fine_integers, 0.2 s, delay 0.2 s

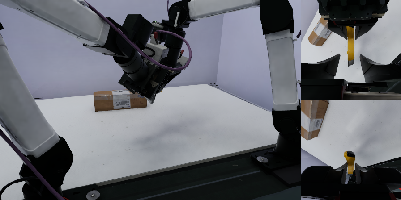R 285 -15 155, 20 18 -96, -72 -64 -26, 24. L 245 40 153, 63 -52 -58, -74 -61 -26, 70. Camera -358 205 355, 90 -28 -34, -30 -96 0
28474,-1524,15469,-26384,11892,-1583,2376,24519,4013,15253,23218,-12911,13476,6975

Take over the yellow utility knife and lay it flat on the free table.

28503,-1409,15276,-26393,11922,-1499,0,24672,3634,15606,22906,-12872,13632,6948
